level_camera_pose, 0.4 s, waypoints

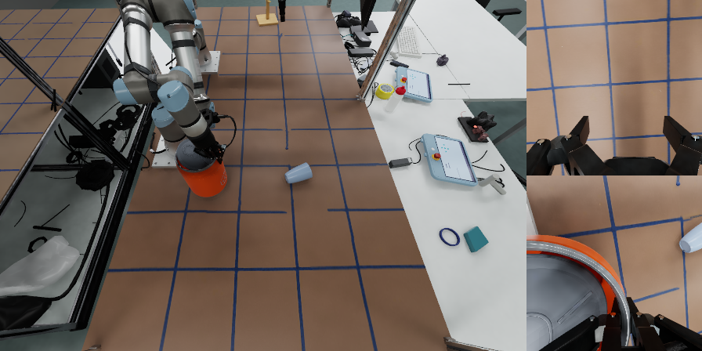R -176 694 469, 24 97 -4, 96 -24 -15, 10. L 101 564 1280, 13 99 -1, -5 -1 -100, 89. Camera 911, 0 87 50, 100 0 0
R456674367524597496596476485010 L525641570513599499495499400089

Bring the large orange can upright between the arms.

R475672401519597484577475441000
